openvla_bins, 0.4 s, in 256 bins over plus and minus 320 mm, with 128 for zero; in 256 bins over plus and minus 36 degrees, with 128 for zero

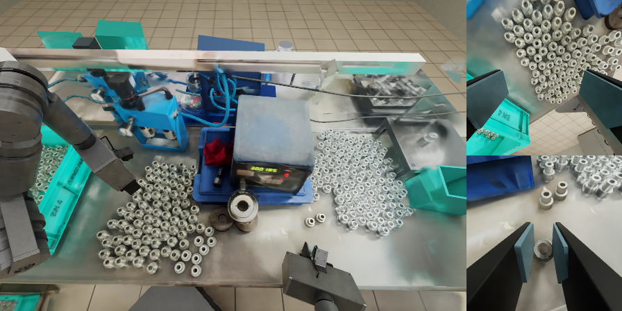R 214 265 530, 21 -18 96, 95 27 -16, 19. L -281 56 491, 1 55 84, 74 56 -37, 82. Camera 642, 1 -53 -85

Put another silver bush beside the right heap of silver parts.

128 130 131 129 129 126 115 128 128 128 128 128 128 255
